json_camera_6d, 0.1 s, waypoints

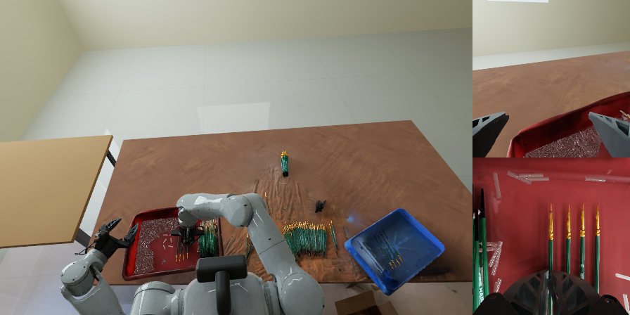R -230 412 1143, -12 82 56, -99 -4 -15, 4. L -458 277 1009, 29 -52 80, 96 21 -21, 79. Camera 1152, -3 -65 -76
{"right": {"position": [-0.230, 0.412, 1.143], "rotation": [0.100, 0.569, -0.816, -0.987, -0.045, -0.152], "gripper": 0.004}, "left": {"position": [-0.458, 0.277, 1.009], "rotation": [0.062, -0.826, -0.560, 0.955, 0.212, -0.207], "gripper": 0.079}}

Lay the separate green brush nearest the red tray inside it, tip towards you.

{"right": {"position": [-0.230, 0.414, 1.144], "rotation": [0.091, 0.571, -0.816, -0.989, -0.047, -0.143], "gripper": 0.016}, "left": {"position": [-0.458, 0.277, 1.009], "rotation": [0.062, -0.826, -0.560, 0.955, 0.212, -0.207], "gripper": 0.079}}
